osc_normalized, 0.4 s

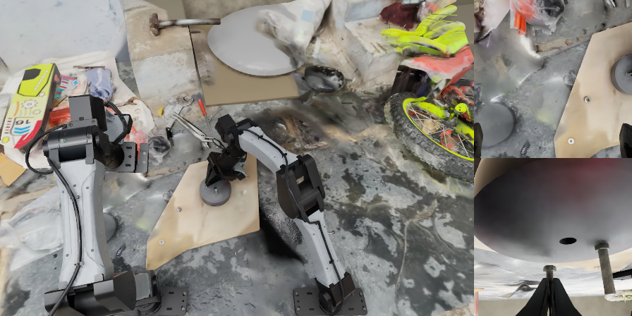R 345 102 72, -30 56 -77, -90 -44 3, 4. L 271 292 304, 47 0 -88, 0 -100 0, 98. Camera -133 35 907, 57 -2 -82, 0 -100 3

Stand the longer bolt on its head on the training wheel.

[0.003, -0.004, -0.004, -0.003, -0.004, 0.000, 1.00, 0.000, 0.000, 0.000, 0.000, 0.000, 0.000, -1.00]
